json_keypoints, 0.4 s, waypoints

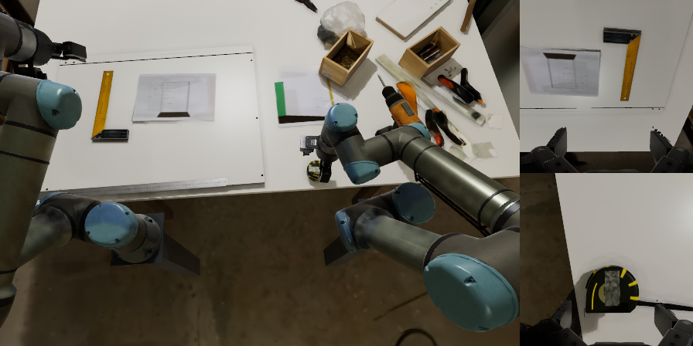R 185 -206 69, 0 0 -100, 99 -17 0, 87. L 372 460 428, 48 -1 -88, 2 100 0, 88. Camera -225 23 1115, 36 -2 -93, -7 -100 0
{"right": {"points": [184.5, -206.4, 189.3, 131.9, -197.4, 69.2, 237.3, -215.5, 69.4]}, "left": {"points": [314.1, 460.8, 533.6, 372.8, 513.6, 428.4, 371.1, 406.1, 428.5]}}

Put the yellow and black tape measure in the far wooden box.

{"right": {"points": [186.8, -200.2, 144.0, 133.7, -191.0, 24.0, 239.8, -209.3, 24.0]}}
